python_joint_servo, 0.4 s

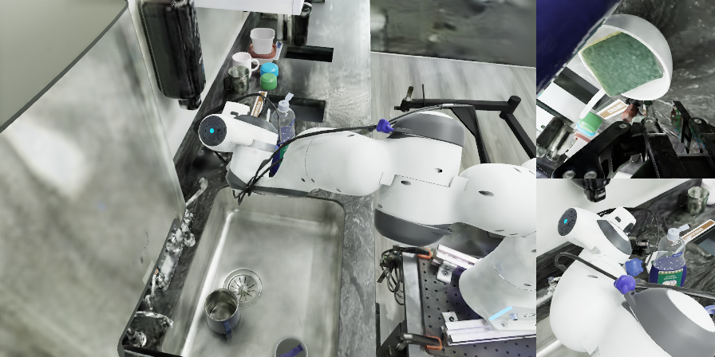R joints 22 65 -53 -82 1 138 45, 708 -334 244, -1 -71 -70, 79 42 -45, 21. Camera 474 472 992, 13 -65 -74, -98 -19 0
arm.servo_j([0.389, 1.130, -0.928, -1.424, 0.023, 2.413, 0.786])
arm.gripper.move(0.021)

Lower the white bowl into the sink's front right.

arm.servo_j([0.390, 1.122, -0.920, -1.436, 0.028, 2.420, 0.777])
arm.gripper.move(0.022)
